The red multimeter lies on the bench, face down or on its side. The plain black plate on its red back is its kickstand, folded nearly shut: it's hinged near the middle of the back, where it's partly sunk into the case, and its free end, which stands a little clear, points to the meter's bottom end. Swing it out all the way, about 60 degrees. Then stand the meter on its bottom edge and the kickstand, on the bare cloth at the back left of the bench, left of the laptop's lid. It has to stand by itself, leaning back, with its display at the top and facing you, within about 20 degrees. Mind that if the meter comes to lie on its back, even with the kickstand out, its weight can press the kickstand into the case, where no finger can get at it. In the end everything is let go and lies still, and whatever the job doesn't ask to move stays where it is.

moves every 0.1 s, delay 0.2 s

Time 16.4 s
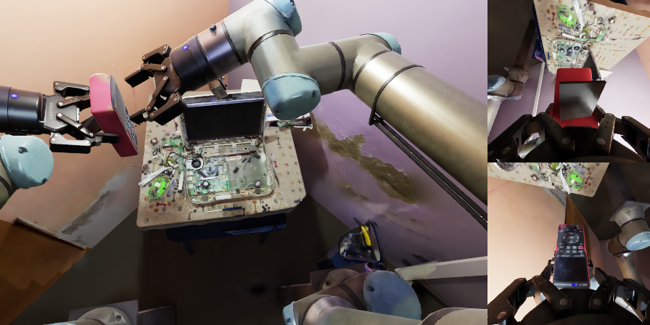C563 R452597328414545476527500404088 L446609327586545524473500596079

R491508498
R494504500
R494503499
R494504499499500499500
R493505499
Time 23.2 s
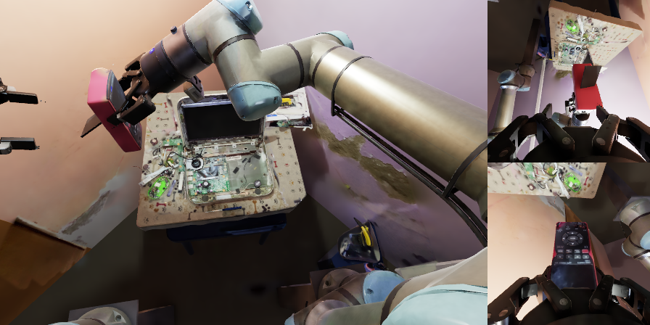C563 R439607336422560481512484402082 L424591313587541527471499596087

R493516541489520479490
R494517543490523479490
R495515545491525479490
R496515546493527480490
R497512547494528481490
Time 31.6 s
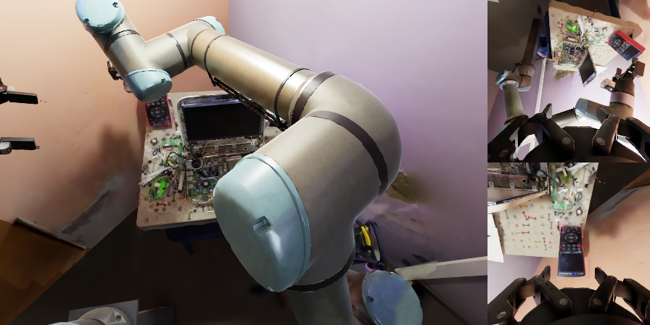C563 R440636385493590543402502481088 L424591313587541527471499596087

R508468479503500501500
R502492495
hold
hold
hold
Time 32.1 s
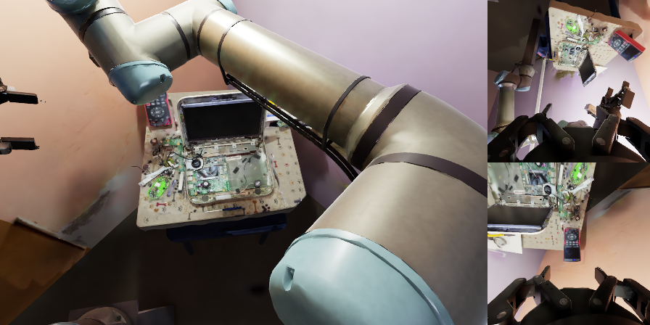C563 R443618374492587548402502481088 L424591313587541527471499596087

hold
hold
hold
hold
hold
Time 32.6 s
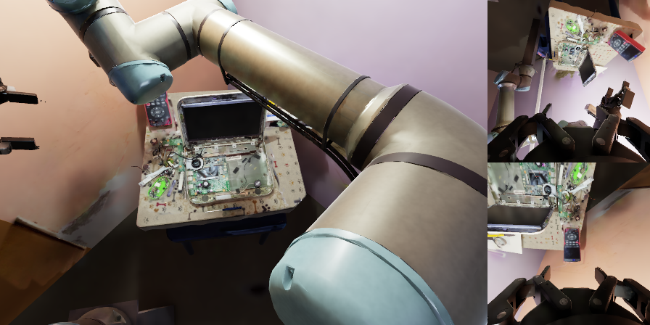C563 R443618374492587548402502481088 L424591313587541527471499596087

hold
hold
hold
hold
hold
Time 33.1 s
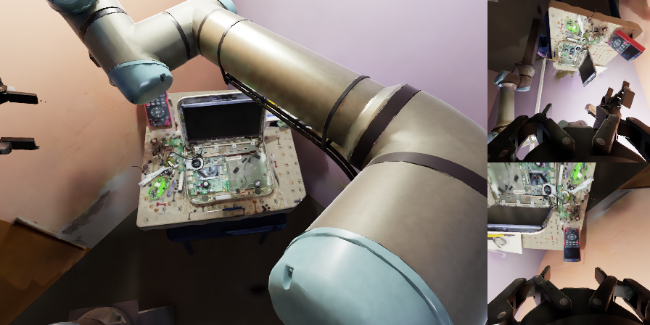C563 R443618374492587548402502481088 L424591313587541527471499596087

done
